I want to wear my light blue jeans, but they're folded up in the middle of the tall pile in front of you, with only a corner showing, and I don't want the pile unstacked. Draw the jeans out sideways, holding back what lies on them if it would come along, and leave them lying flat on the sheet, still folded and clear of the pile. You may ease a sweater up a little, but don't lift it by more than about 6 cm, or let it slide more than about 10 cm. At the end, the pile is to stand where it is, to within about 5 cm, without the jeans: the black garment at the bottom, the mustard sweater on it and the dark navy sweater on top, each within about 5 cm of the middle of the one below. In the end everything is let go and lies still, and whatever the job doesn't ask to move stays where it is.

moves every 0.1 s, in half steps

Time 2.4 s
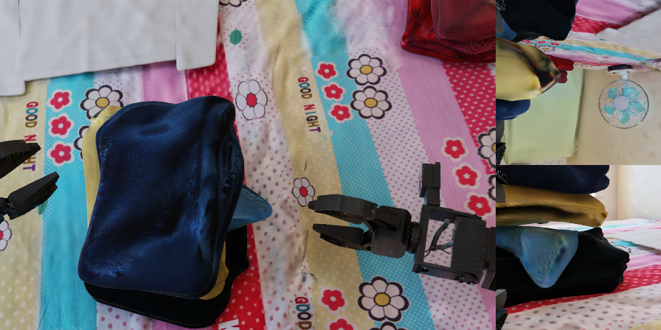C564 R524679316407521529520598494082e598645229 L426663336575508566506400506083e407635236

hold
hold
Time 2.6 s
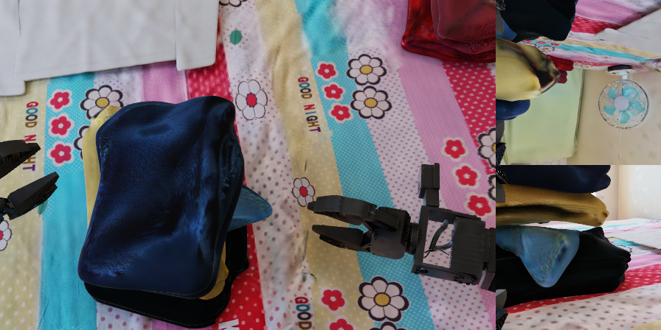C564 R523679316407521529520598493082e598645229 L426663336575508566506400506083e407635236

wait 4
R485512503498510498500 L511508514
R471524504497522495500 L523516529
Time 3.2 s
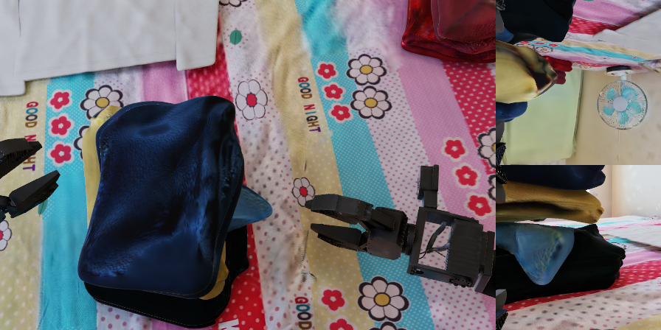C564 R522681317409523534521597492082e596646225 L426664338574509566506400506083e407635237

R457528502497528495491 L535520537
R458524506497530495491 L537520538e501486527
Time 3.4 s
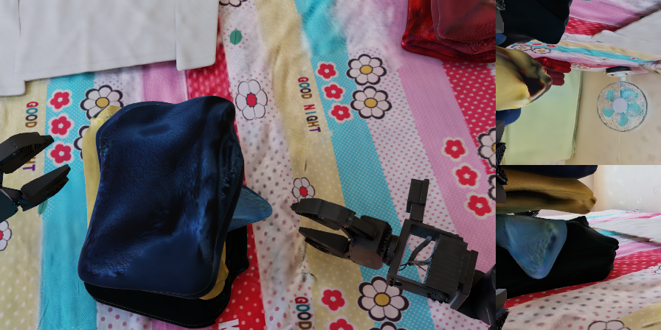C564 R517684318414526544523597488080e590649218 L430666343574508566506400506083e408634239

R469514504499522496492 L531514530e496484522
R476510506499518496491e483504462 L525516519498504502500
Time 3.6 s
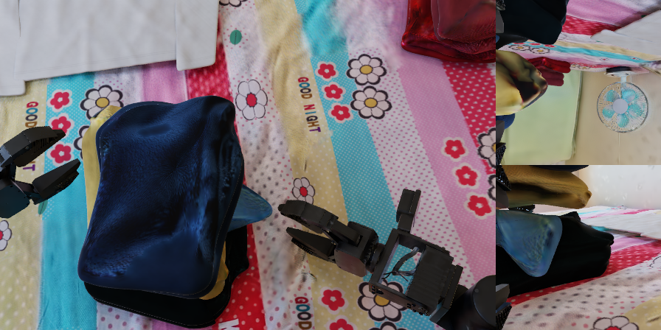C564 R515686319418527550523596485074e586651213 L433668345575509566506400506083e408633241

R480508510498516498494e494500470 L523508519
R473508501498512498500 L519504520
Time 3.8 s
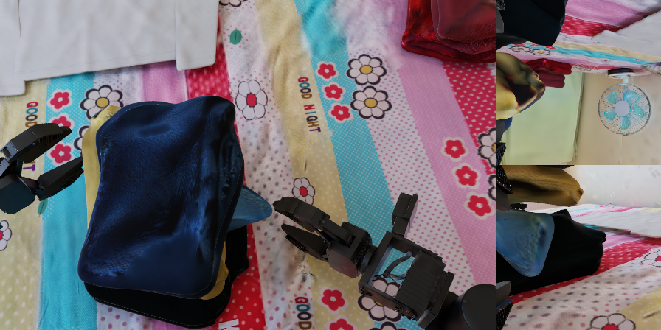C564 R513687320421529555523596484070e585651210 L434669347575509565507400506083e408632243

R477506502498510498500 L517504516
R481504502498508500500e502498488 L516504511
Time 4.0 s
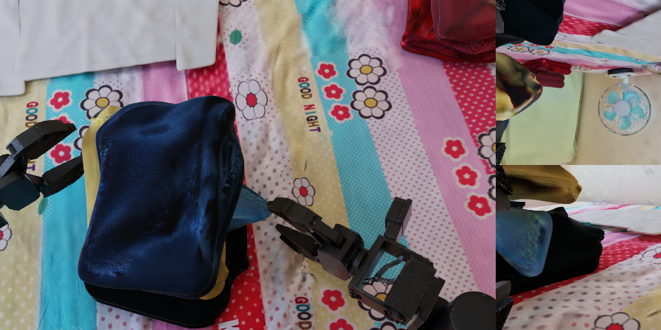C564 R511687320424529558523596482069e583651208 L436669349575509565507400506083e409631245

R489502502e519494498 L511502506
R488504500500504498500 L511502506e495492505
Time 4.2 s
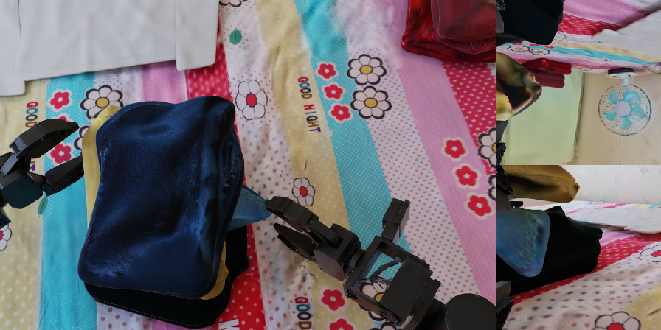C564 R510688321425530559524595481069e584651208 L437669350575509566506400506083e409631245

R487502504 L511502508e495492505
R485502503498506500500e507498497 L511508506
